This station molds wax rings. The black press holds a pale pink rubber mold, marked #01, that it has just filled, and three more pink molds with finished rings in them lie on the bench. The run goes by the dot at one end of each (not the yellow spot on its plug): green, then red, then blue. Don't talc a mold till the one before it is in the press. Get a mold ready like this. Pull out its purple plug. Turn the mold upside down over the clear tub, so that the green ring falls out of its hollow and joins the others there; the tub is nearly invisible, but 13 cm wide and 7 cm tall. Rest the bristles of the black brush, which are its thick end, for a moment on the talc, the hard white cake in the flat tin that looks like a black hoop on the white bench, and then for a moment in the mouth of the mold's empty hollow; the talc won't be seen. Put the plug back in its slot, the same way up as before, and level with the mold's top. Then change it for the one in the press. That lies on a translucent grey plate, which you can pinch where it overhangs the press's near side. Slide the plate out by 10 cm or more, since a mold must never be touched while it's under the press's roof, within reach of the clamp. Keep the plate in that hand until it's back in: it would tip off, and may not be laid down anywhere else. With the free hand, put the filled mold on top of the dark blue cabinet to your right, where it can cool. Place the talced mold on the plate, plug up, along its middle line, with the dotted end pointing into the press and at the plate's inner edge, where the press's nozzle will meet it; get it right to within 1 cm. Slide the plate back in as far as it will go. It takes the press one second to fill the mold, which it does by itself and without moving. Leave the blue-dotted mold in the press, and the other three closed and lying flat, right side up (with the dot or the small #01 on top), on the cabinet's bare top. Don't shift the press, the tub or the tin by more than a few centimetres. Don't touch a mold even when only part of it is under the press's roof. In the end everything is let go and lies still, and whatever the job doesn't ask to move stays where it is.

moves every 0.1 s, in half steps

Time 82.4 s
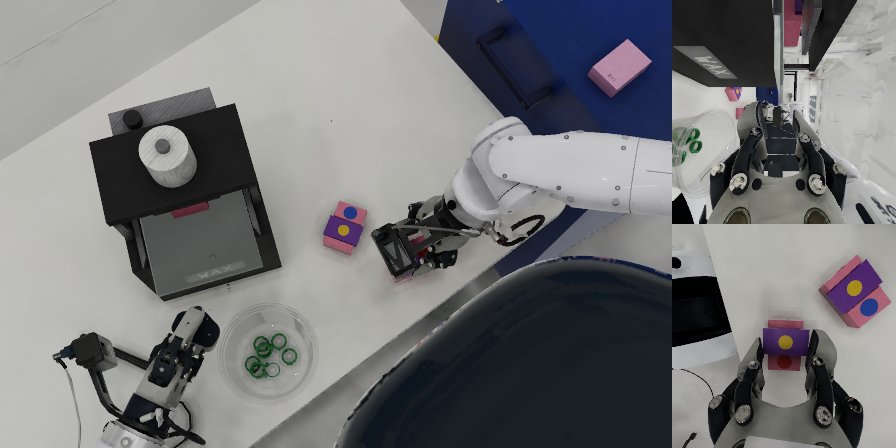C572 R527757322456587478456501590057e622671312 L459718294538500592502400499032e484705176

R507510501
R506514502
R503516500
R501518498
R500512497
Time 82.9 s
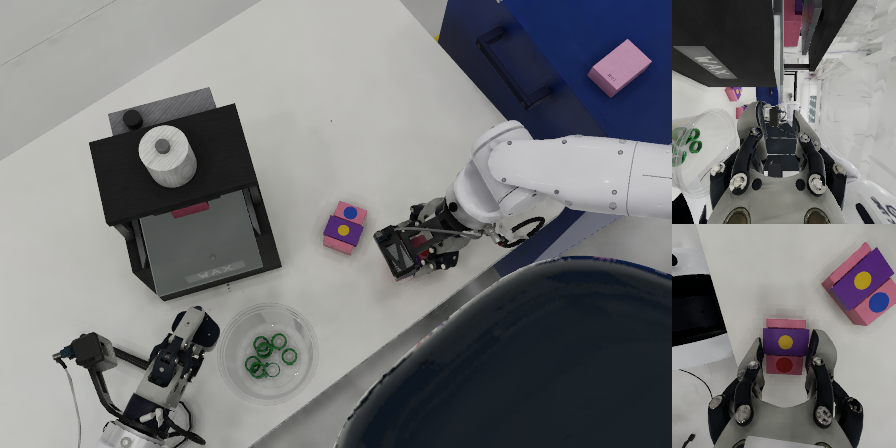C572 R528760322456587478456500590057e622672312 L459718294538500592502400499032e484705176

R500504497
R501504498
R503504500
R503504500
R503504500
R503504500
R503502500
R501502498
R501504498
R503502500
R503502500
R503504500
R503502500500500500516 L495500516
R503502500500500500516 L490500533
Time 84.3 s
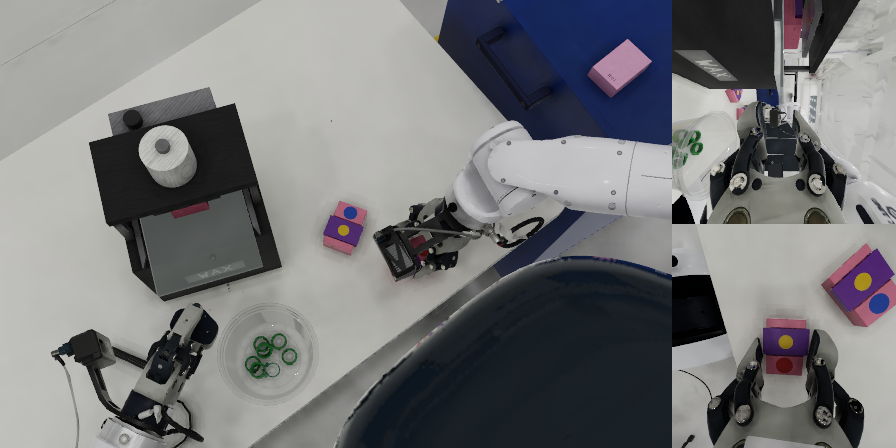C572 R528761322456587478455500590064e622672312 L458718296538500592502400499032e483705178

R500476497500500500513 L488500544500500497500
R497450498 L490500545
R470412489503502502500 L490500545
R449390478506504502500 L490500543
R424386461508504503500 L494500523500502497468
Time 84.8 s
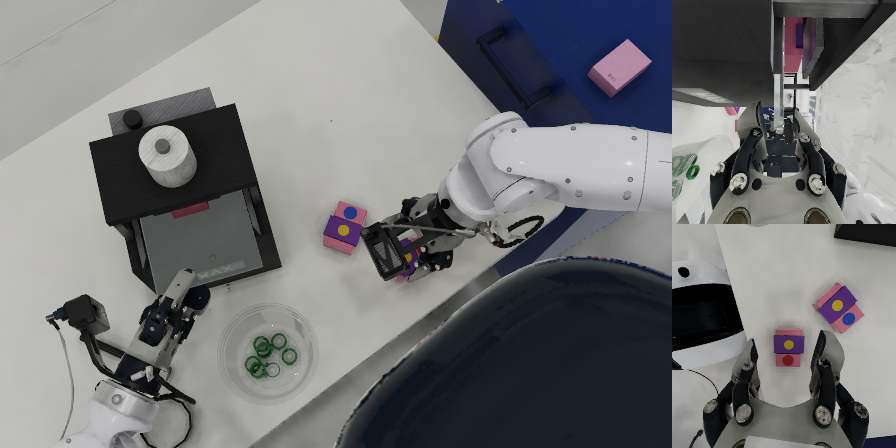C572 R522744318457588481458499591072e622668314 L455718306539500592501400499026e479703187

R413396455508504503500 L499500507500502497468
R401400448506502505506 L502502501500500500482
R398402451506504505506 L502502501500500500493
R392406456504504505507 L509500479500500500493
R387412463501504506500 L516496457500500500493
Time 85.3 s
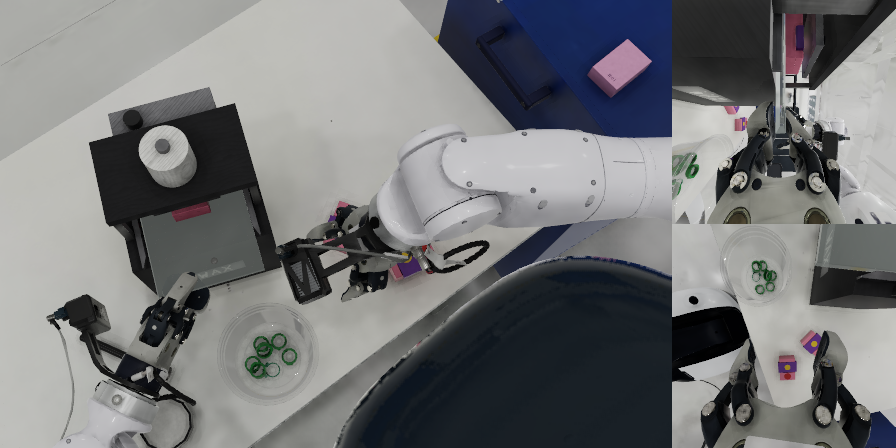C572 R498720308455588488464494593079e604673318 L456718304539500592501400500009e480704185

R378422474497506508506 L520496432
R372432479494506511500 L524498420
R372446489491506511506 L525500416
R373454497488508509500e392478499 L525500416
R399468503489508507500e419472500 L520502429
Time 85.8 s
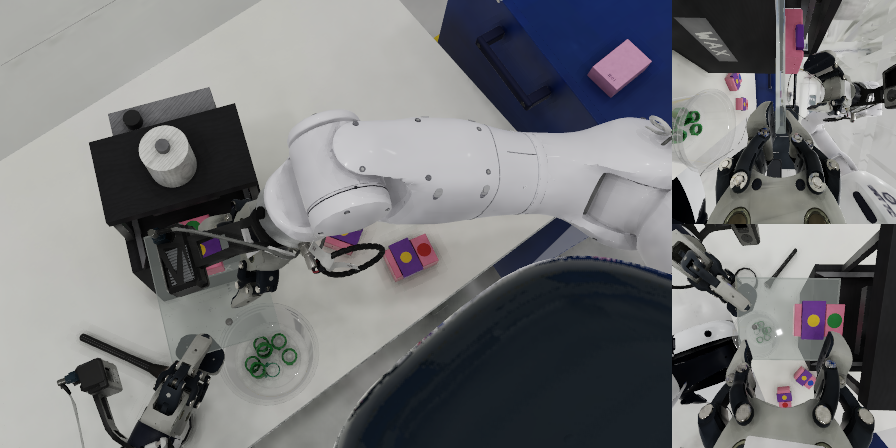C572 R466706304447584485470499595087e576673318 L462718284539500592501400499009e488705169

R425478505492504507500 L517504442
R464492505 L509502469
R489496501 L503500490
hold
R498496499
R498496499
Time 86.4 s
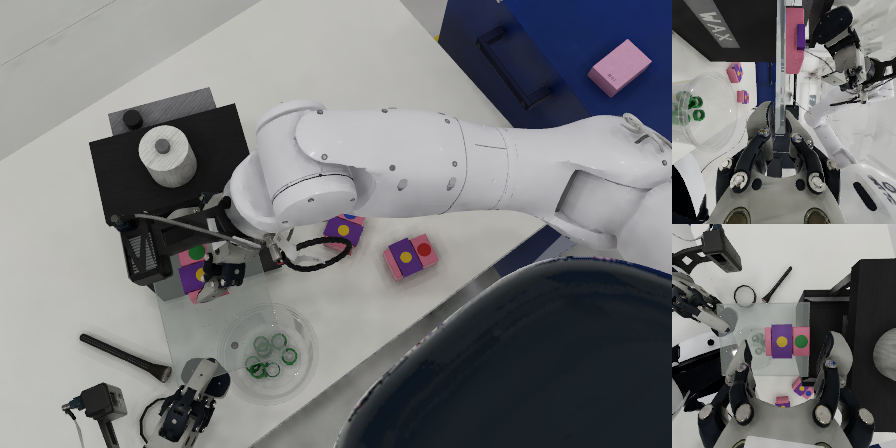C572 R460705305446582483471501596087e570671317 L464719279539500592501400499009e490704164

hold
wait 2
R501520498
R501542498502498501500
R507558501
R508558503500498497500
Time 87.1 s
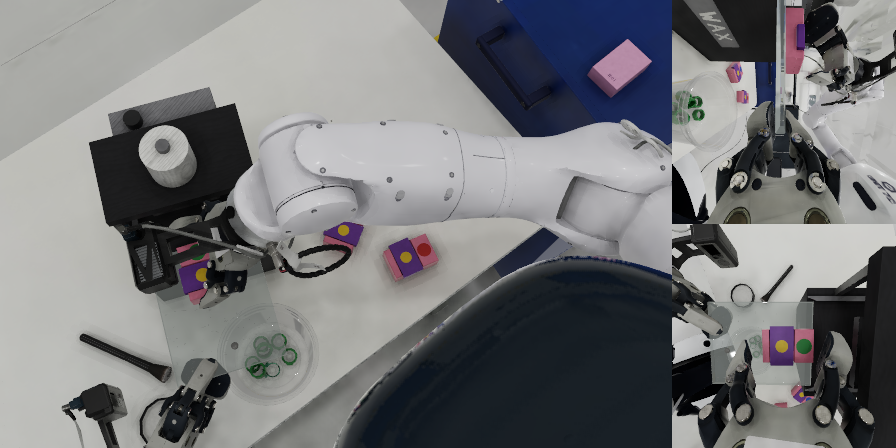C572 R459712304445582483470500595087e571673317 L464719279539500592501400499009e491704164

R506534502500498497468
R503514502501500498468
R502502501501500498479
R502502501501500498481
R500502500500500500481
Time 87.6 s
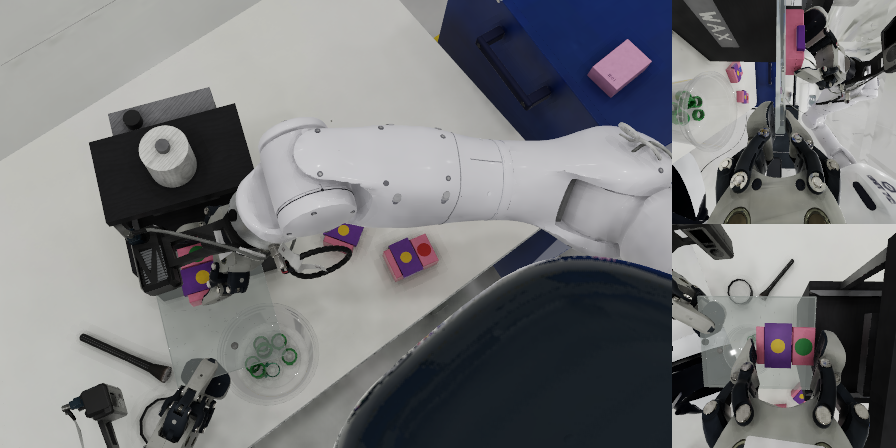C572 R460715305446582482469500595074e571674316 L464719279539500592501400499009e491704164

R500502500500500500481
hold
R504478501
R507456501
R539436518500502497490
R574436535498504493490
R602462551497508490490
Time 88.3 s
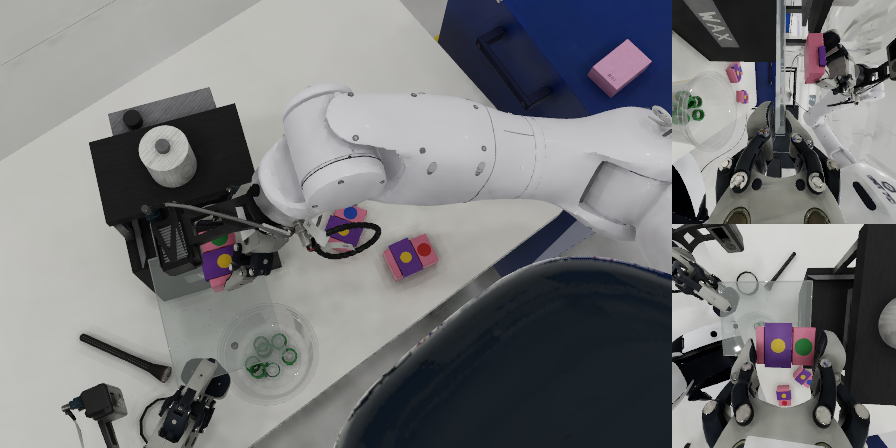C572 R471703308449584481470503595074e579670320 L464719279539500592501400499009e491704164

R615488554497508490490e602468529
R623504553497506488490e611462523
R624504556497506488490
R623504557497508488490
R624506559499510489490
